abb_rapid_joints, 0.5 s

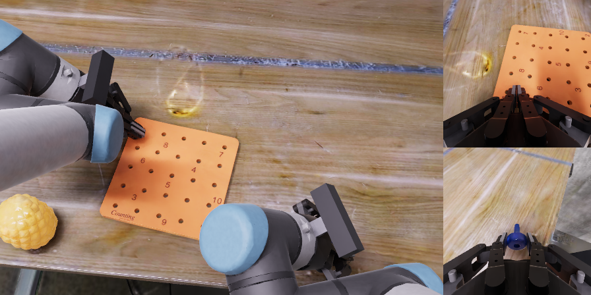R joints -164 -79 142 -158 -130 82, 363 -168 61, 24 -59 -77, -92 -38 1, 32. L joints -185 -61 115 -149 -125 81, 554 196 41, 2 -57 -82, -100 -4 0, 1. Camera 152 1 752, 47 4 -88, 8 -100 0
T_ROB_R: MoveAbsJ [-163.8,-78.9,142.3,-158.0,-129.8,82.1], vmax, fine, tool0;
T_ROB_R: g_MoveTo 31.7;
T_ROB_L: MoveAbsJ [-185.1,-61.0,114.6,-148.6,-124.7,81.2], vmax, fine, tool0;
T_ROB_L: g_MoveTo 1.1;

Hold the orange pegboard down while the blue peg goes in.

T_ROB_R: MoveAbsJ [-163.8,-82.0,141.6,-154.6,-129.8,82.0], vmax, fine, tool0;
T_ROB_R: g_MoveTo 0.0;
T_ROB_L: MoveAbsJ [-185.1,-60.8,114.6,-148.7,-124.7,81.2], vmax, fine, tool0;
T_ROB_L: g_MoveTo 0.0;
